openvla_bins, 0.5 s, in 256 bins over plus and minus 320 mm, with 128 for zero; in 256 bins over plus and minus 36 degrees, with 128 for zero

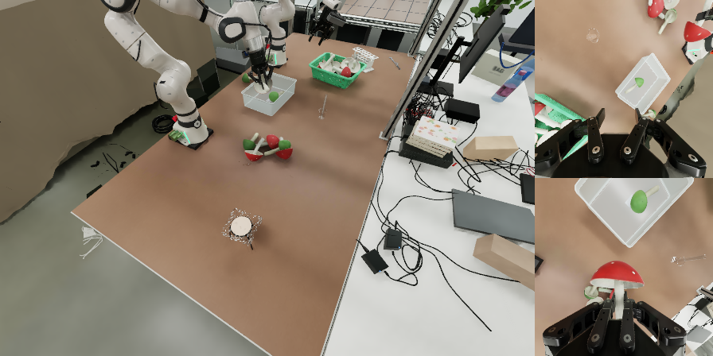R -13 -474 1095, 24 70 68, 95 -30 -3, 18. L 271 -780 1217, -36 54 76, -92 -8 -38, 65. Camera 874, -2 -59 -80

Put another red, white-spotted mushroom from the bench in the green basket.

137 104 141 126 127 102 0 105 139 115 135 111 123 188
